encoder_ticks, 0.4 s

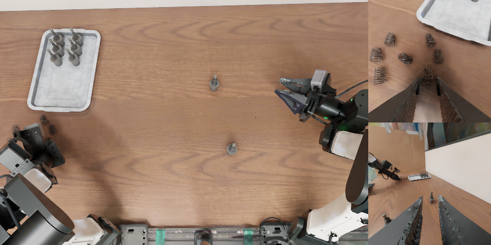R joints -19 104 34 72 -82 2, 358 -203 187, 47 88 0, 88 -47 0, 31. L joints 47 91 26 13 17 20, 259 456 19, 62 23 -75, 34 -94 0, 23. Camera 24 24 895, 33 3 -94, -1 -100 -3
1830,3228,2439,2862,1117,2073,31,2578,3083,2349,2192,2246,2281,23

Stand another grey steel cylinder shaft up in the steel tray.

1830,3228,2439,2862,1117,2073,31,2578,3064,2357,2168,2246,2281,31
